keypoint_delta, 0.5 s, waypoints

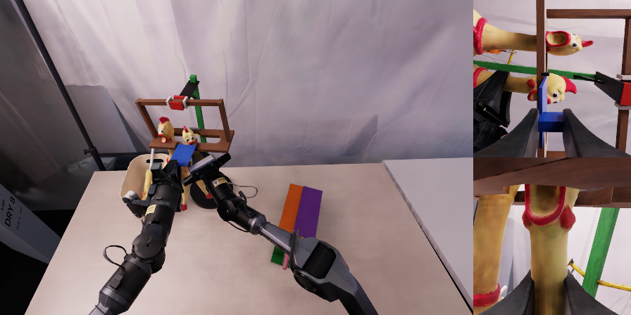R -138 544 558, -52 -18 83, 85 -22 48, 17. L -168 466 423, 3 1 100, -11 -99 1, 20. Camera 894, -1 71 70, 100 2 0

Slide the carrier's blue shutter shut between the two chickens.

R504484503515477503485483485 L501500500501521501496480501
